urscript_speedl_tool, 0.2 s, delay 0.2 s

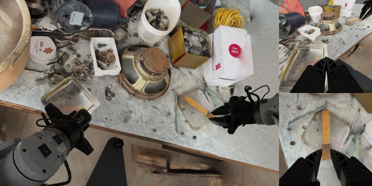R 605 666 254, -29 94 15, 48 1 88, 23. L 127 638 189, 49 64 59, 75 4 -66, 2. Camera 692, 38 84 38, 91 -41 0

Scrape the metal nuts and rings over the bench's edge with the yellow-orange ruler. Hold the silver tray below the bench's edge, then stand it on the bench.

speedl(in_tool([-0.002, 0.001, -0.002, 0.00, 0.00, 0.00]), a=5) # right
rq_move(255) # right
speedl(in_tool([0.001, 0.000, 0.000, 0.00, 0.00, 0.00]), a=5) # left
rq_move(255) # left
